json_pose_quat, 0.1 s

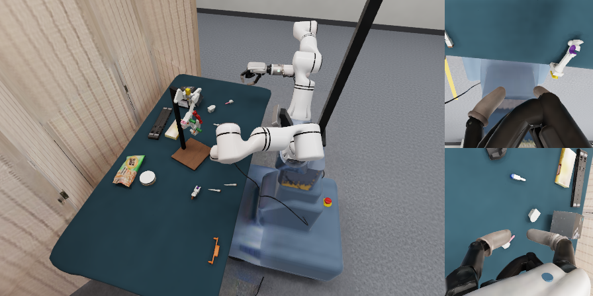R 284 -375 238, 48 30 -82, 85 9 53, 20, tips 14 96 117, 4 118 149, -8 77 94, -25 82 78, -43 76 77. L 270 14 151, -42 -10 -90, 13 -99 4, 33, tips 20 94 119, 44 122 143, 34 76 79, 51 74 70, 61 81 51. Camera 133 785 1053, 15 -63 -76, -97 -24 0
{"right": {"position": [0.284, -0.375, 0.238], "rotation": [0.092, 0.614, 0.731, 0.283], "gripper": 0.020, "thumb": [0.014, 0.096, 0.117], "index": [0.004, 0.118, 0.149], "middle": [-0.008, 0.077, 0.094], "ring": [-0.025, 0.082, 0.078], "little": [-0.043, 0.076, 0.077]}, "left": {"position": [0.270, 0.014, 0.151], "rotation": [0.035, 0.973, 0.061, -0.219], "gripper": 0.033, "thumb": [0.020, 0.094, 0.119], "index": [0.044, 0.122, 0.143], "middle": [0.034, 0.076, 0.079], "ring": [0.051, 0.074, 0.070], "little": [0.061, 0.081, 0.051]}}

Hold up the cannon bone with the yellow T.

{"right": {"gripper": 0.028, "thumb": [0.014, 0.096, 0.116], "index": [0.004, 0.117, 0.149]}, "left": {"position": [0.237, -0.036, 0.131], "rotation": [0.012, 0.983, -0.006, -0.182], "gripper": 0.040}}
